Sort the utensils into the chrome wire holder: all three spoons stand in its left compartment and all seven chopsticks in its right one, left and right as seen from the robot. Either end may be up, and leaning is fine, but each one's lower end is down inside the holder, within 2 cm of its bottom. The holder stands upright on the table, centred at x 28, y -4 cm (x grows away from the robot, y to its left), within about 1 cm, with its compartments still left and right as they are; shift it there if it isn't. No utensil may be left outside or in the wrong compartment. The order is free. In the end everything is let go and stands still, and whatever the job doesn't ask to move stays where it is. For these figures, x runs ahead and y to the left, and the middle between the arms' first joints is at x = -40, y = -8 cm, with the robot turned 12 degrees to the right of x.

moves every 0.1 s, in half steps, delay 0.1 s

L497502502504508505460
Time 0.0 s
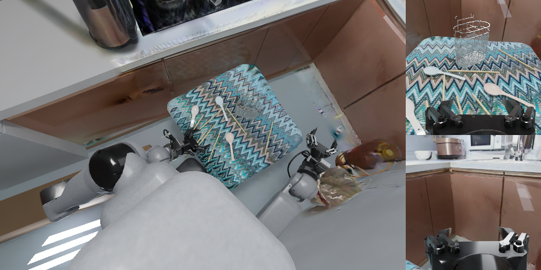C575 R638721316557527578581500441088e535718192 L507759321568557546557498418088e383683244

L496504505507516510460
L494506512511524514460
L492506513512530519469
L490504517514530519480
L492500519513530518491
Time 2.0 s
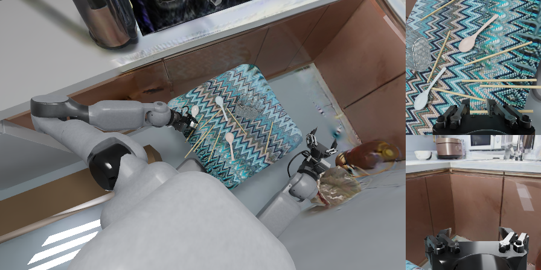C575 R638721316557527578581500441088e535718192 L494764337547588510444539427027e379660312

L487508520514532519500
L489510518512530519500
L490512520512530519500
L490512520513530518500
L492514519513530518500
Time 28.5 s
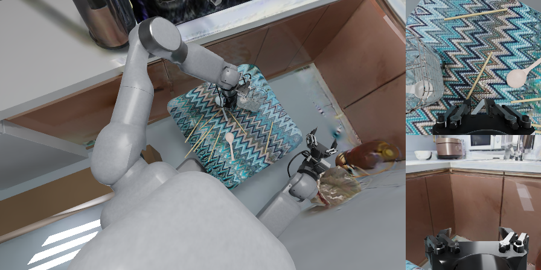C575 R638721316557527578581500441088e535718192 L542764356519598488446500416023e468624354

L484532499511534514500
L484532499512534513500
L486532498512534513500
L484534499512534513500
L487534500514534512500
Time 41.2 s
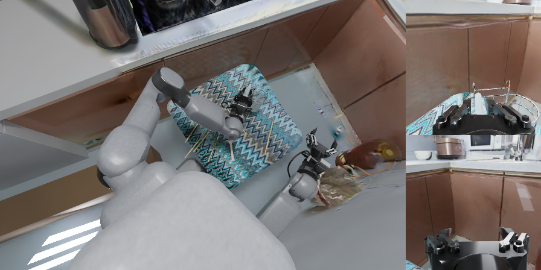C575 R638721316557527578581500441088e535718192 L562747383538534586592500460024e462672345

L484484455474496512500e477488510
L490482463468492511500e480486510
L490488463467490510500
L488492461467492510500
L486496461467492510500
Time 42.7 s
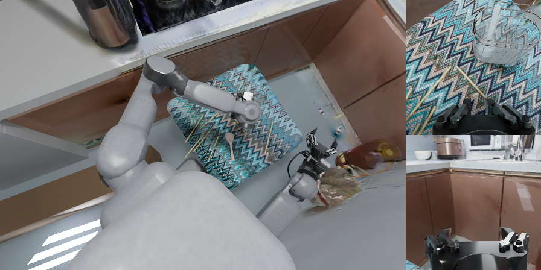C575 R638721316557527578581500441088e535718192 L547757345504596529599500485024e460665349

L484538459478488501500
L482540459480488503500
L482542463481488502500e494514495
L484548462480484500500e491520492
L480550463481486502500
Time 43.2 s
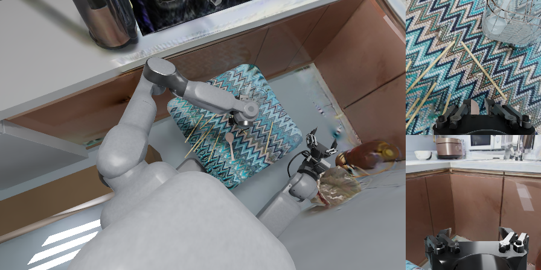C575 R638721316557527578581500441088e535718192 L544767334501599511600499496024e459667348

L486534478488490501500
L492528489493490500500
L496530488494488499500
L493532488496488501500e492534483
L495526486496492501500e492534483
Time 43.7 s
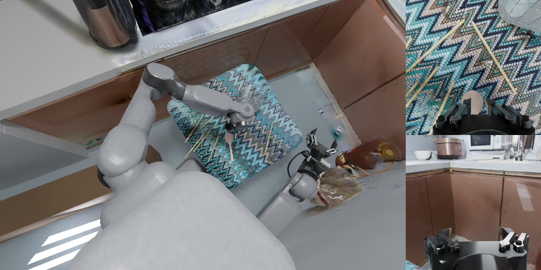C575 R638721316557527578581500441088e535718192 L541775330500600504600500505024e457672346

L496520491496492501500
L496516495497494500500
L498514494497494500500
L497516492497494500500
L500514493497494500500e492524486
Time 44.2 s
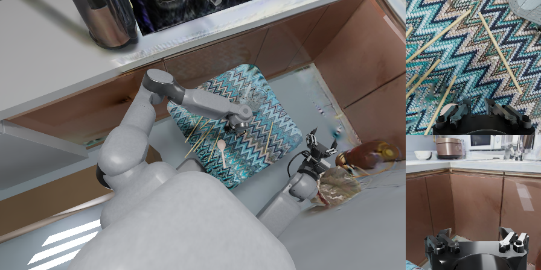C575 R638721316557527578581500441088e535718192 L540780328500600502600500510024e456677344

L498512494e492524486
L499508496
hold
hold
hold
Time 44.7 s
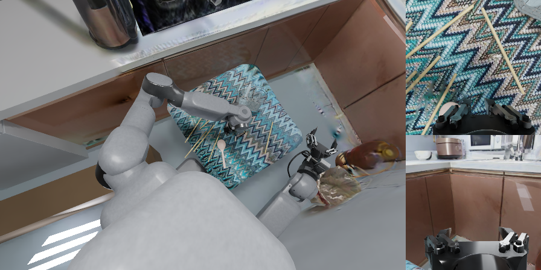C575 R638721316557527578581500441088e535718192 L540781327500600501599500512024e454679343

hold
L491500504500508500493
L482498506500518500493
L465492514500528500495
L460484517500534500500
L471488514500520500500
L477492510500518500500
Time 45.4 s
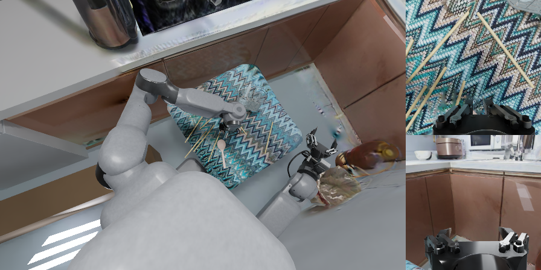C575 R638721316557527578581500441088e535718192 L533779330500600500600500491018e449675345

L475496506500522500500
L474496512502520499500
L482496506500514500500
L488502504500512500500
L492510503500514500500
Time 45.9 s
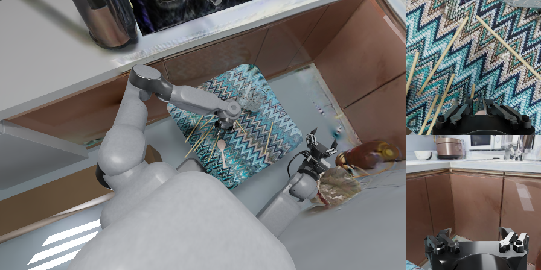C575 R638721316557527578581500441088e535718192 L528779332500600500597500475018e445673346

L491512504500514500500
L492512506500514500500
L490512507500514500500
L494508505500508500500
L495504504
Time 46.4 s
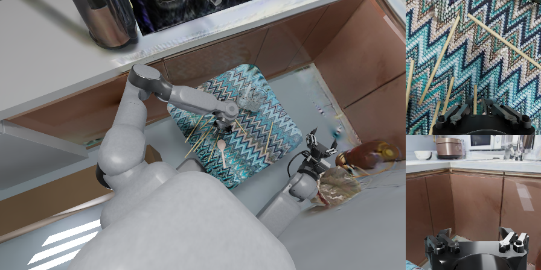C575 R638721316557527578581500441088e535718192 L527782332500600500593500463018e445672346

hold
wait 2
L500512503
L500522503
L497524500
L499520498
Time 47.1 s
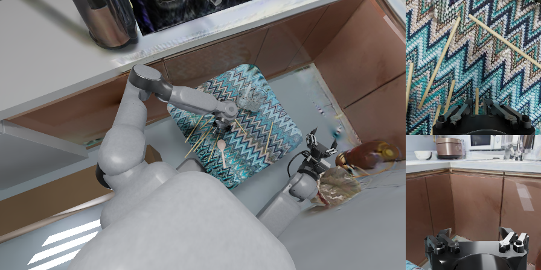C575 R638721316557527578581500441088e535718192 L526784333500600500593500463018e445673346

L500516500
L500516500
L499516498
L499516498
L499510498
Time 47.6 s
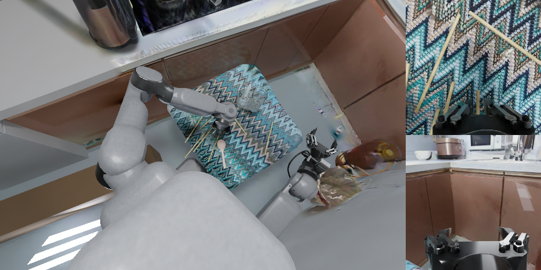C575 R638721316557527578581500441088e535718192 L526789334500600500593500463018e446674345

L499504498
hold
hold
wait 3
L500500500500500500482
L500500500500500500482
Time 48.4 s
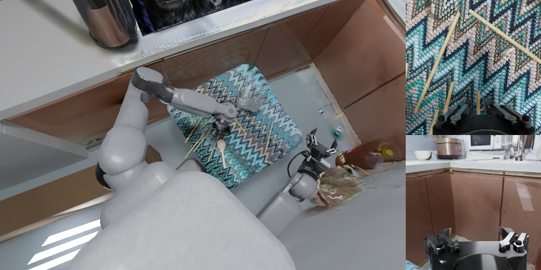C575 R638721316557527578581500441088e535718192 L526789333500600500593500463009e446675345

L500500500500500500491
hold
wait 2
L501472502
L502444503
L516412515508502494496
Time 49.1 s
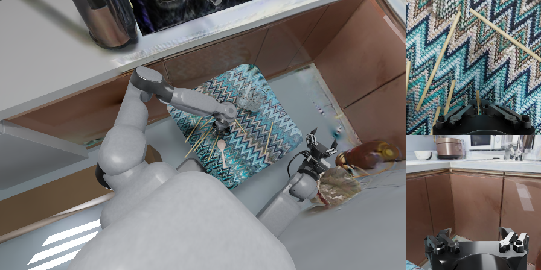C575 R638721316557527578581500441088e535718192 L526785333499600500593501463005e444672346

L527394522514504489496
L537388530521506482496
L542392536526506478496
L544398539528506477496e483450518
L551402544528508477496e490450517
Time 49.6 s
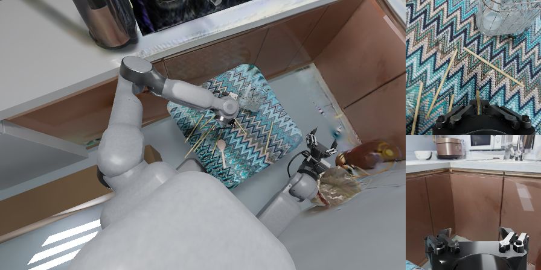C575 R638721316557527578581500441088e535718192 L535759342515597519591494459005e440663350

L551408552529508478496
L554414555528506477496
L556418555528506477496
L558420561529506478496
L563424560529506478496
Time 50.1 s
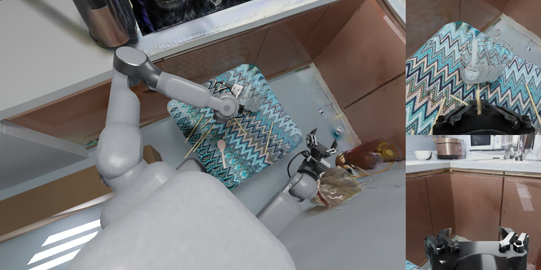C575 R638721316557527578581500441088e535718192 L549737358535583542586489451005e438656352

L562428563528504477496
L561432562528506477496e509482506
L559434566529506478496e512484506
L556440565529504478496
L556444561529504478496
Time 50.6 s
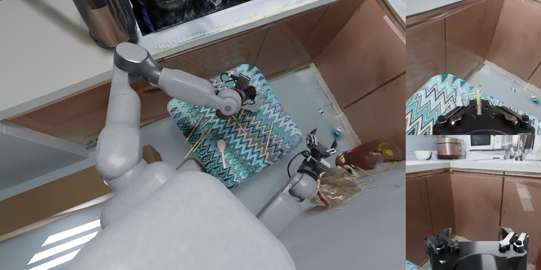C575 R638721316557527578581500441088e535718192 L566719374554560559580485442005e440653353

L548450554529506478496
L544454549529506478496
L535462544529504478496
L530466537529504478496
L519476526524504482496
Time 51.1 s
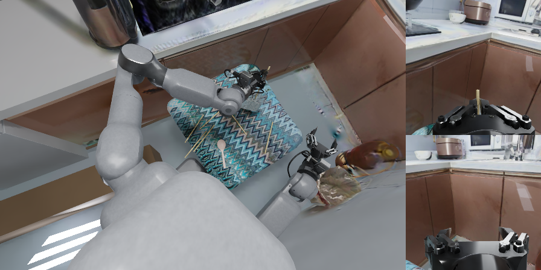C575 R638721316557527578581500441088e535718192 L577705386567528569574486434005e443655353

L510482517519504486496
L503492508510502493496
L498502504
hold
hold
